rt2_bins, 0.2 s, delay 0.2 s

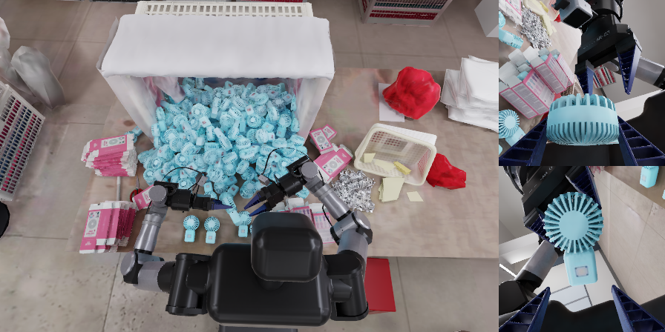R 253 57 322, -46 87 -19, -16 -29 -94, 70. L 281 137 301, 0 -99 -12, -42 -10 90, 71. Camera -8 58 1348, 41 0 -91, 2 -100 1

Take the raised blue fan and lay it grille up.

0 128 129 129 128 128 128 83 128 127 128 125 127 121 180
